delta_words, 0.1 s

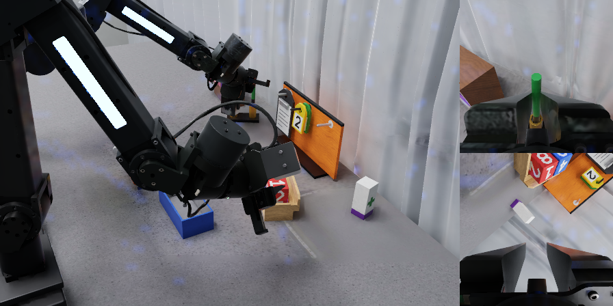R 77 436 622, 68 42 61, -25 -64 72, 27. L 62 493 1164, 48 50 72, 83 0 -55, 9. Camera 611, 0 53 85, 100 0 0

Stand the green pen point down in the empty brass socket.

R right 0 open 1 L down 9 tipaway 0 close 9
